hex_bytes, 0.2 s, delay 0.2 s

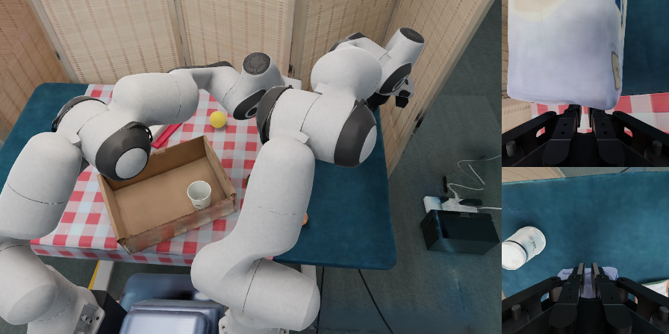R 349 889 826, -16 99 4, -19 1 -98, 10. L 105 900 870, 29 89 35, -18 41 -90, 10. Camera 1065, 0 81 58, 100 0 0

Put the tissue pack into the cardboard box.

73A84C7F97ED80578AE3170988073C80B7CA797E0C
